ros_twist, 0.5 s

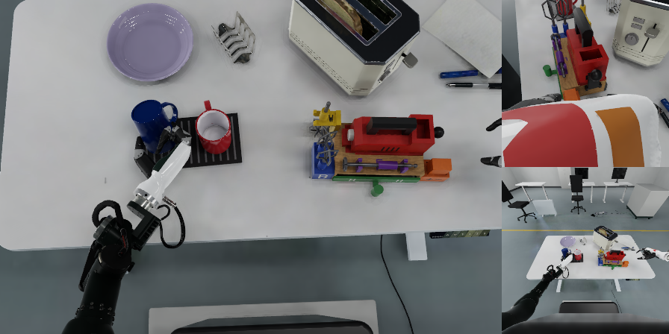R 445 -417 165, 25 76 -59, 95 -31 0, 55, tips -52 96 198, -57 168 213, -55 106 159, -75 108 152, -96 111 146. L 528 221 49, 79 32 -52, 39 -92 3, 68, tips 33 93 188, 36 191 197, 42 129 142, 58 138 132, 77 146 123. Camera 166 35 1075, 26 -1 -97, -3 -100 0

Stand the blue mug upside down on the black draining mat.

right_twist: {linear: {x: 0.000, y: 0.000, z: 0.000}, angular: {x: 0.00, y: 0.00, z: 0.00}}
right_gripper: {position: 0.060}
right_thumb: {thumb_x: 0.000, thumb_y: -0.002, thumb_z: 0.000}
right_index: {index_x: 0.000, index_y: 0.000, index_z: 0.000}
right_middle: {middle_x: 0.000, middle_y: 0.000, middle_z: 0.000}
right_ring: {ring_x: 0.000, ring_y: 0.000, ring_z: 0.000}
right_little: {little_x: 0.000, little_y: 0.000, little_z: 0.000}
left_twist: {linear: {x: -0.001, y: 0.000, z: -0.005}, angular: {x: 0.00, y: 0.00, z: 0.00}}
left_gripper: {position: 0.077}
left_thumb: {thumb_x: 0.000, thumb_y: -0.003, thumb_z: 0.000}
left_index: {index_x: -0.001, index_y: 0.004, index_z: -0.001}
left_middle: {middle_x: 0.000, middle_y: 0.000, middle_z: 0.000}
left_ring: {ring_x: 0.000, ring_y: 0.000, ring_z: 0.000}
left_little: {little_x: 0.000, little_y: 0.000, little_z: 0.000}
